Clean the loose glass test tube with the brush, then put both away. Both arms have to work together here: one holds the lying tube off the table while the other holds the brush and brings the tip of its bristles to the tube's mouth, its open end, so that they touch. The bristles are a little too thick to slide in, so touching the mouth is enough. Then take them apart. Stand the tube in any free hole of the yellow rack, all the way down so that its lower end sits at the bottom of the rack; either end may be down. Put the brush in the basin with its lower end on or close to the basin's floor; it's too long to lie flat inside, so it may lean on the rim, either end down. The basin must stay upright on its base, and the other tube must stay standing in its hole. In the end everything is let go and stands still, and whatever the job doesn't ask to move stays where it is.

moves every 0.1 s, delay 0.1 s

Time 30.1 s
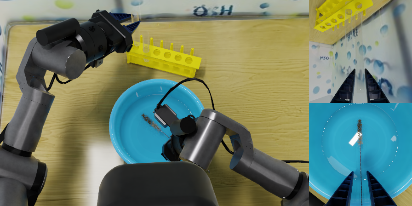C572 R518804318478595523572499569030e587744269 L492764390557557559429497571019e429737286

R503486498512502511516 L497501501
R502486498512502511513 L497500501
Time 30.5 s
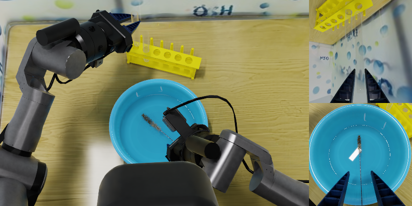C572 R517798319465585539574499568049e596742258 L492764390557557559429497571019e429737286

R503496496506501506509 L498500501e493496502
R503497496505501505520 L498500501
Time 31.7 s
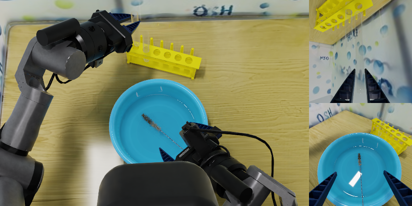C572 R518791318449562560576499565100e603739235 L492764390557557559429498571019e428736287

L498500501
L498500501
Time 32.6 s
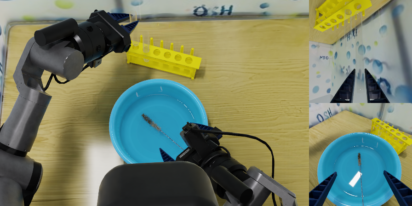C572 R518791318449562560576499565100e603739234 L491764390557557559429498570019e427736286

L500510499
L501511499
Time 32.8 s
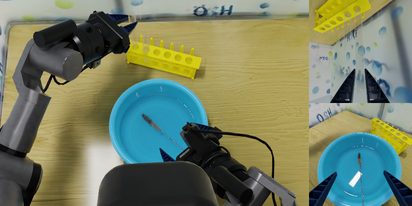C572 R518791318449562560576499565100e603739234 L490766390557557560429498570019e427737286

L502511498
L502509498
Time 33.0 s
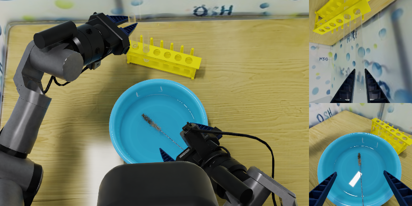C572 R518791318449562560576499565100e603739234 L490768390557557560429498570019e427737285

L502508498
L502508498
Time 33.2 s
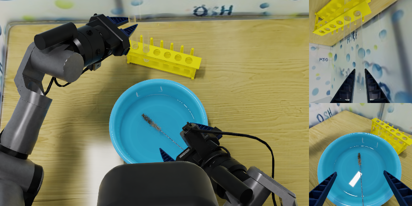C572 R518791318449562560576499565100e603739234 L490769390557557560429498570019e428738285

L502512498
L501516499
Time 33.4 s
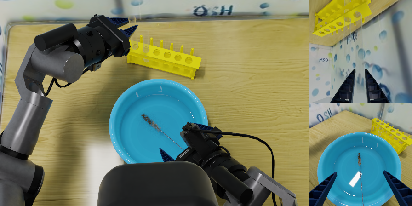C572 R518791318449562560576499565100e603739234 L491770390557556560429498570019e428738285

L500524498e500501499
L499529496e500502498
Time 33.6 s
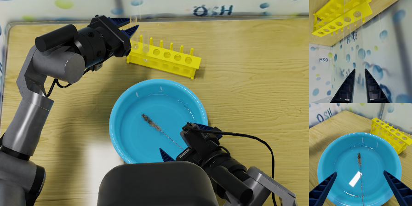C572 R518791318449562560576499565100e603739234 L491774390557556560429498570019e428738285

L500519498
L500517498
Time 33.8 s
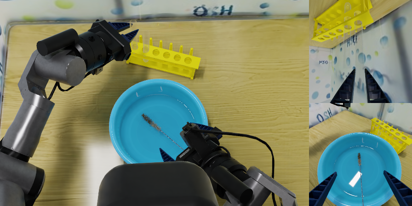C572 R518791318449562560576499565100e603739234 L491777390557556560429498570019e428739284

L502515498
L502513498
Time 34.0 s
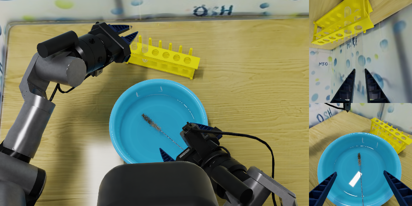C572 R518791318449562560576499565100e603739234 L490780390557557560429498570019e429739284

L502511498
L502509498
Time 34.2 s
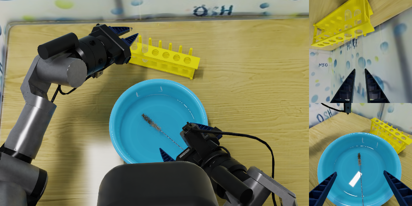C572 R518791318449562560576499565100e603739234 L490782390557557560429498570019e429739284

L502508498
L502506498
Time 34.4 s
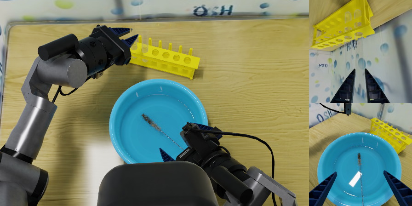C572 R518791318449562560576499565100e603739234 L490783390557557560429498570019e430740284

L502506498e498497502
L502506499e498497502
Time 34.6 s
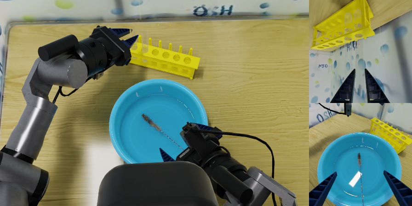C572 R518791318449562560576499565100e603739234 L491784389557556559429498570019e430739284

L499506500
L501503500
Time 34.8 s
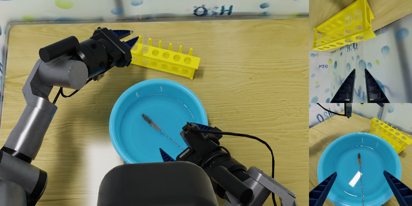C572 R518791318449562560576499565100e603739234 L490786389557557559429498570019e429739284

L502501499
L503501499
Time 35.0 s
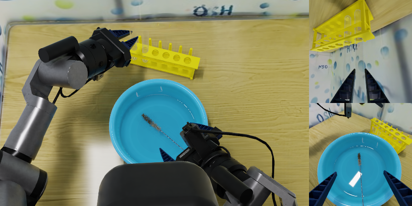C572 R518791318449562560576499565100e603739234 L490786389557557559429498570019e429739284

L502500499
L502501499
L502501499
L502501499
L502500499
L502500499
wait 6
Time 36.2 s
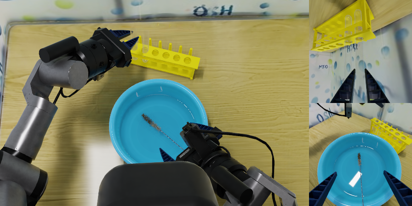C572 R518791318449562560576499565100e603739234 L491786389557557559429498570019e430739284

hold
L500501500499500500514
L500501500499500500509
L500500500500500500506
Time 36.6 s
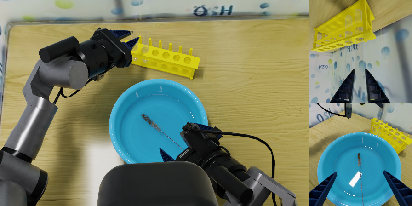C572 R518791318449562560576499565100e603739234 L491786389557557559429499570024e430739284

hold
hold
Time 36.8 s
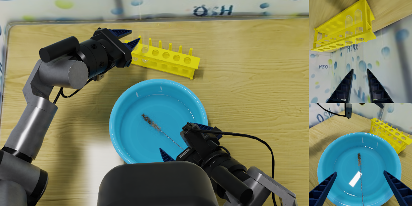C572 R518791318449562560576499565100e603739234 L491786389557557559429499570028e430739284

hold
L497496497
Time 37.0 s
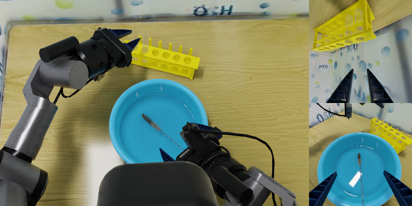C572 R518791318449562560576499565100e603739234 L491786389557557559429499570028e429739284

L494492494
L486485489500500501527
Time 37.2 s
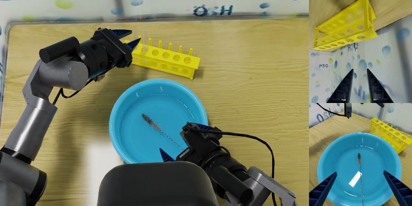C572 R518791318449562560576499565100e603739234 L491785388558556559429499570028e428740284

L482480485500500501527
L482479485501500501540
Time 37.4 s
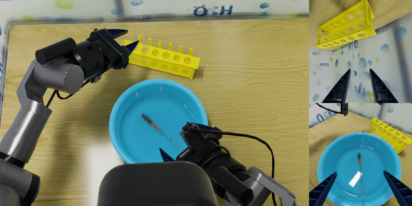C572 R518791318449562560576499565100e603739234 L488781386558557559429499570045e424740281

L483482486500500501537
L490491493500500501524
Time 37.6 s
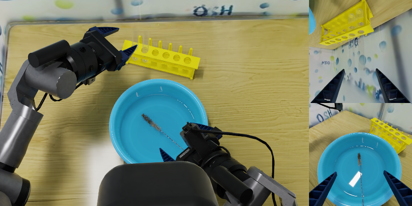C572 R518791318449562560576499565100e603739234 L485777382558557559429499570073e420740279

L495497499500500501507
L498501500
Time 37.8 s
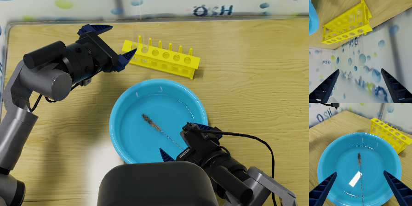C572 R518791318449562560576499565100e603739234 L484775381557557559429499570088e418740278

L498500500
L498500501
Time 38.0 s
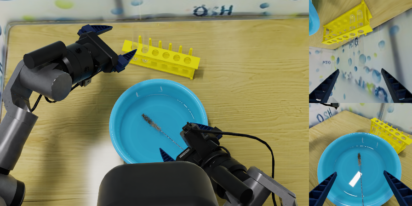C572 R518791318449562560576499565100e603739234 L484775381557557559429499571088e418740278

L498499501
L498500501
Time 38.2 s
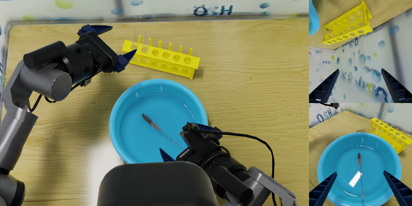C572 R518791318449562560576499565100e603739234 L484776381557557559429499570088e418740278

hold
hold
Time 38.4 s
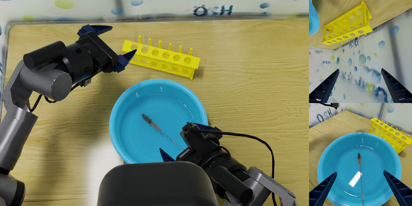C572 R518791318449562560576499565100e603739234 L484776381557557559429499570088e418740278

hold
hold
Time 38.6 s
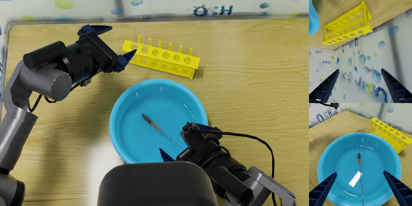C572 R518791318449562560576499565100e603739234 L483776381557557559429499570088e418740278

hold
hold
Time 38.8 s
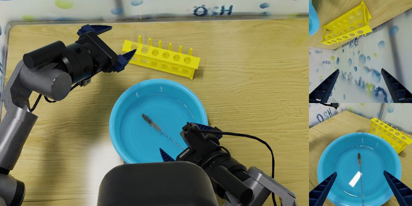C572 R518791318449562560576499565100e603739234 L483776381557557559429499570088e418740278

hold
hold
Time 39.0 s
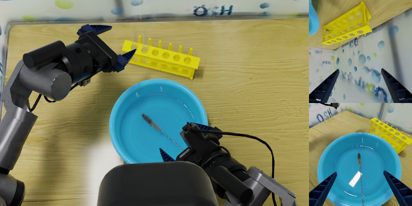C572 R518791318449562560576499565100e603739234 L483776381557557559429499571088e418740278

done
